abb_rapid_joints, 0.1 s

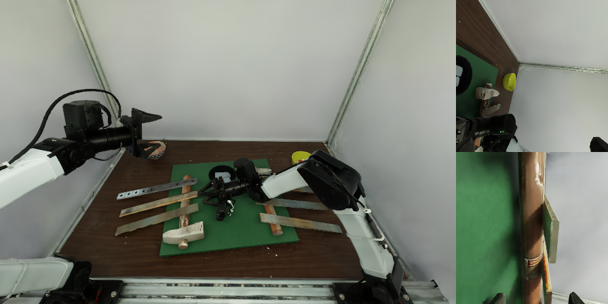R joints 47 132 77 33 -49 -107, 288 93 76, -13 95 -27, -2 27 96, 45. L joints -14 66 58 -9 30 -81, 341 226 328, 68 -69 -25, 17 -18 97, 88. Camera -167 7 665, 77 0 -63, 1 -100 1
T_ROB_R: MoveAbsJ [46.9,132.5,77.1,32.6,-48.7,-106.6], vmax, fine, tool0;
T_ROB_R: g_MoveTo 45.1;
T_ROB_L: MoveAbsJ [-14.4,65.6,58.4,-9.3,30.5,-80.9], vmax, fine, tool0;
T_ROB_L: g_MoveTo 88.1;

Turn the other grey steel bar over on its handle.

T_ROB_R: MoveAbsJ [46.6,135.0,82.4,30.6,-48.7,-107.0], vmax, fine, tool0;
T_ROB_R: g_MoveTo 46.5;
T_ROB_L: g_MoveTo 88.2;
